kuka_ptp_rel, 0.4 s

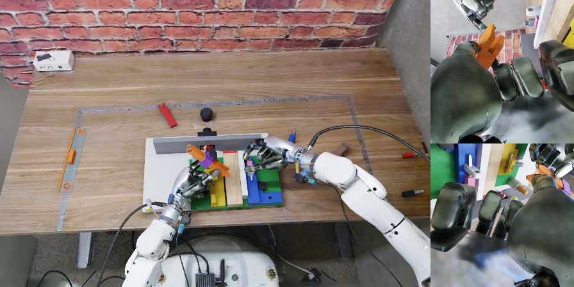R joints -62 -62 -8 -129 27 -29 20, 448 -94 179, -9 94 -33, -93 4 37, 36, tips 40 -138 241, 42 -185 242, 32 -140 150, 53 -143 142, 67 -149 120. L joints 78 18 20 -105 -28 -9 -9, 443 -4 173, 24 -87 44, 88 0 -48, 27, tips -6 149 237, -7 190 237, 4 149 142, 22 154 132, 41 162 118. Camera 0 22 1123, 48 -2 -88, -5 -100 0

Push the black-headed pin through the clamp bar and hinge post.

R: PTP_REL {A1 -5.35, A2 -8.15, A3 6.09, A4 0.75, A5 -3.88, A6 3.95, A7 3.36}
R: GRIP(34.4)
L: GRIP(0.0)
